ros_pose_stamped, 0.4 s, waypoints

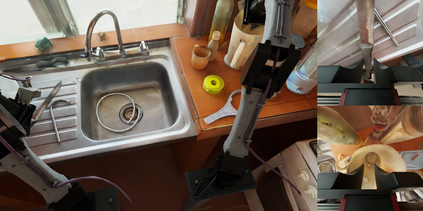R 480 -455 385, 58 -16 -80, -27 -96 -1, 33. L 291 427 210, 8 -10 -99, -51 -86 5, 31. Camera -116 13 907, 51 -11 -85, -20 -98 0
right_pose: {position: {x: 0.4804, y: -0.4551, z: 0.3847}, orientation: {x: 0.939, y: -0.132, z: 0.315, w: 0.040}}
right_gripper: {position: 0.0328}
left_pose: {position: {x: 0.2907, y: 0.4266, z: 0.2097}, orientation: {x: 0.963, y: -0.261, z: 0.051, w: 0.040}}
left_gripper: {position: 0.0310}

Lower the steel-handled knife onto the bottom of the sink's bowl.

right_pose: {position: {x: 0.4456, y: -0.4130, z: 0.4553}, orientation: {x: 0.932, y: -0.102, z: 0.343, w: 0.049}}
right_gripper: {position: 0.0340}
left_pose: {position: {x: 0.2969, y: 0.3150, z: 0.2246}, orientation: {x: 0.918, y: -0.392, z: 0.041, w: 0.034}}
left_gripper: {position: 0.0162}
